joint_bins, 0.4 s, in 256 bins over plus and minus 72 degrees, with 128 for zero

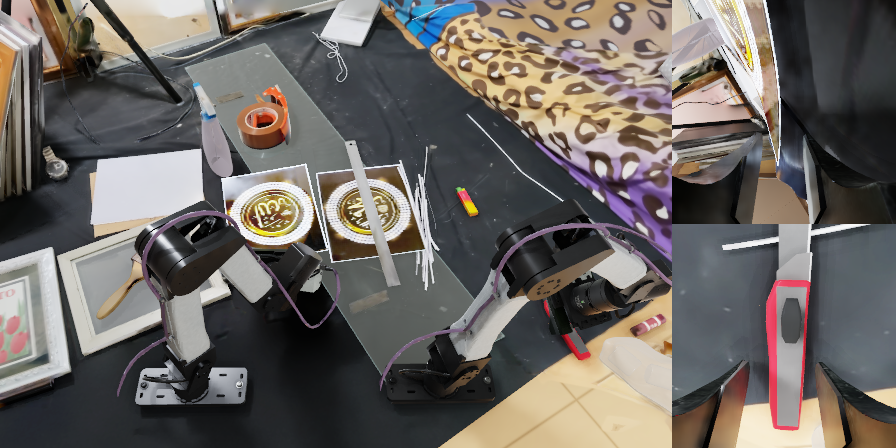R joints -73 103 60 -49 -24 -91, 119 -498 23, 37 15 -92, 30 -95 -3, 54. L joints -48 97 22 21 -50 59, 282 140 31, 83 23 -52, -55 11 -83, 34. Camera -415 -24 1040, 61 -1 -79, -2 -100 0

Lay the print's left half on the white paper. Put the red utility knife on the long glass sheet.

128 129 127 130 128 128 159 130 128 129 128 130 130 0
